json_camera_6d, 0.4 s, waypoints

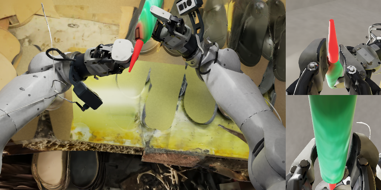R 11 -189 728, -77 -47 -43, -56 17 81, 43. L -21 -90 691, 88 -13 -46, 46 49 74, 15. Camera 870, 10 -37 -92
{"right": {"position": [0.011, -0.189, 0.728], "rotation": [0.312, -0.864, 0.395, -0.560, 0.168, 0.811], "gripper": 0.043}, "left": {"position": [-0.021, -0.090, 0.691], "rotation": [-0.126, 0.863, -0.489, 0.457, 0.488, 0.744], "gripper": 0.015}}

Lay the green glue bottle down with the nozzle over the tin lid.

{"right": {"position": [0.011, -0.189, 0.727], "rotation": [0.310, -0.865, 0.394, -0.560, 0.169, 0.811], "gripper": 0.000}, "left": {"position": [-0.019, -0.095, 0.693], "rotation": [-0.123, 0.864, -0.488, 0.459, 0.485, 0.744], "gripper": 0.000}}
